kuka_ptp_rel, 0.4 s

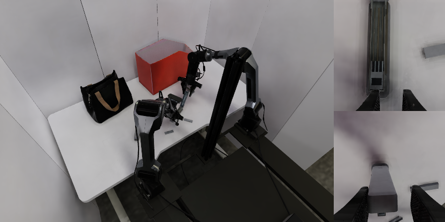R joints 14 112 -78 19 67 73, 321 -136 101, -17 28 -94, -90 -43 4, 37. L joints -47 103 -51 -23 17 40, 248 9 59, 17 -40 -90, -91 -41 1, 19. Camera -331 437 992, 53 -35 -78, -55 -84 0

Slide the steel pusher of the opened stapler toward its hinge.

R: PTP_REL {A1 0.08, A2 0.20, A3 -0.46, A4 -0.14, A5 -0.05, A6 0.42}
R: GRIP(16.6)
L: GRIP(19.0)
